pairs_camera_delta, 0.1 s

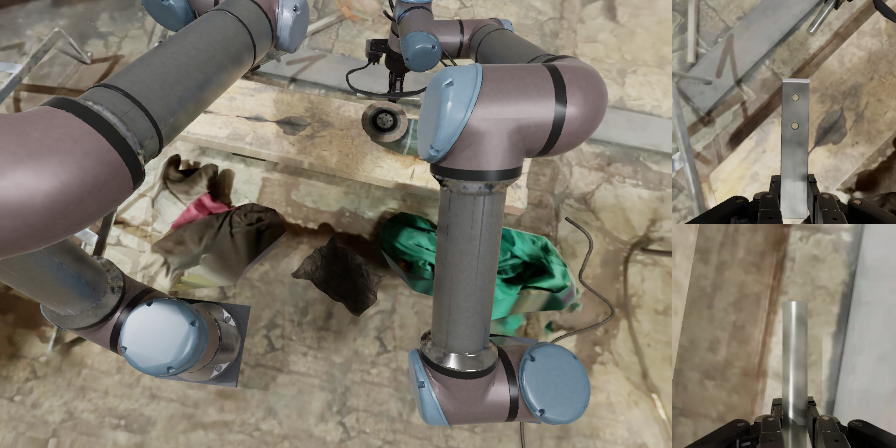R 153 -347 1115, -4 44 90, 6 -90 44, 23. L -178 -337 847, -2 31 95, 52 81 -25, 25. Camera 1030, 2 -31 -95

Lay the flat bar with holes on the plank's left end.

R: position x=+36 y=+36 z=+42 rotation rx=-2.1 ry=+2.8 rz=+7.5 grip=-23 | L: position x=+0 y=+0 z=+0 grip=-24
